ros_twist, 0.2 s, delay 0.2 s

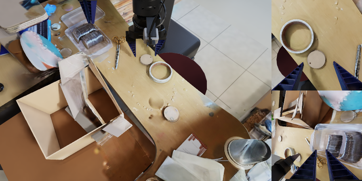R 415 99 116, 39 46 -80, 10 -88 -46, 23. L 320 288 31, 22 27 -94, 79 -62 0, 74. Camera 626 575 549, -30 -34 -89, -75 67 0

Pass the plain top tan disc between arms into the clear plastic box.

right_twist: {linear: {x: 0.000, y: 0.000, z: 0.000}, angular: {x: 0.00, y: 0.00, z: 0.00}}
right_gripper: {position: 0.022}
left_twist: {linear: {x: -0.005, y: 0.002, z: -0.022}, angular: {x: 0.00, y: 0.00, z: 0.00}}
left_gripper: {position: 0.074}
